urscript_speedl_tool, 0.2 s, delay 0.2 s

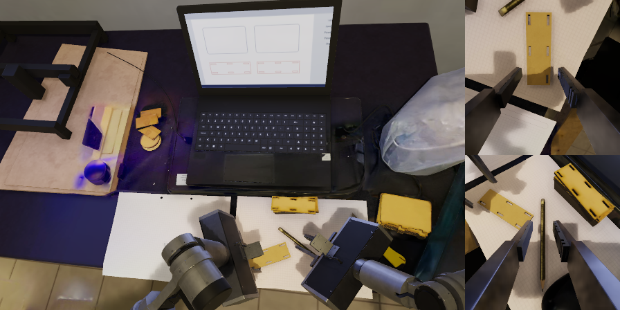R 44 754 131, -47 79 40, 65 0 76, 25. L -70 767 100, 24 97 7, 30 0 -95, 45. Camera 809, -14 90 42, 99 15 0

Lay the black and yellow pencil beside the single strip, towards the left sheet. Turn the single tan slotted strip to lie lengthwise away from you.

speedl(in_tool([-0.008, -0.001, 0.012, -0.01, 0.00, 0.01]), a=5) # right
rq_move(189) # right
speedl(in_tool([0.001, 0.001, 0.010, 0.00, 0.00, 0.00]), a=5) # left
rq_move(129) # left
